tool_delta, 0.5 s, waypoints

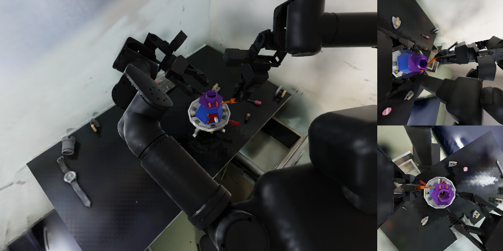R 183 565 499, -24 97 -5, -21 0 98, 11. L 56 550 523, 79 51 -35, -40 0 -91, 55. Camera 767, 1 83 56, 100 -1 0

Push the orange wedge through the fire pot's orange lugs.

R509499503501498500489 L501501520500500500501
